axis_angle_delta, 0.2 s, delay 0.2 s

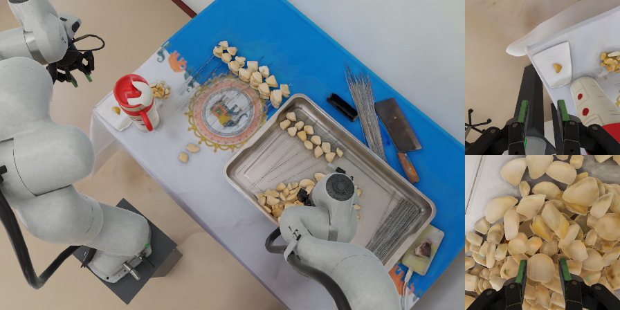R 435 -99 53, 0 0 -100, 13 -99 0, 44. L 268 690 197, -8 -16 -98, 89 -46 0, 41. Camera 133 -17 1363, 20 17 -97, 64 -77 0

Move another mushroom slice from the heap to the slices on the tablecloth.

right position: 0.4 0.2 -0.1; rotation: 1.00 -0.03 -0.10 0.4; gripper: 3.4
left position: 0.0 0.0 0.0; gripper: 4.1
